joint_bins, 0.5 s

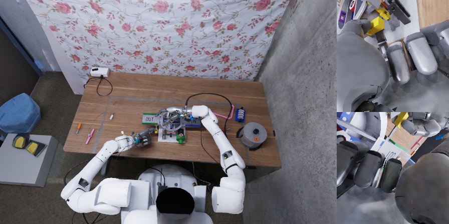R joints -24 -27 -36 -81 5 3 56, 489 72 157, -63 58 -52, -78 -48 41, 92, tips -73 -112 227, -72 -226 227, -21 -142 134, -1 -145 130, 17 -145 120. L joints 65 51 14 -117 -104 38 37, 459 108 83, 27 -96 2, 3 -1 -100, 9, tips -71 157 212, -72 177 214, -35 150 115, -15 151 116, 7 157 113. Camera -93 26 1264, 51 0 -86, 5 -100 2

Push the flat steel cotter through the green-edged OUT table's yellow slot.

128 128 128 128 128 128 128 255 128 128 128 128 128 128 128 128 128 128 128 128 128 128 128 113 123 135 142 130 133 123 0 128 128 128 128 128 128 128 128 128 128 128 128 128 128 128
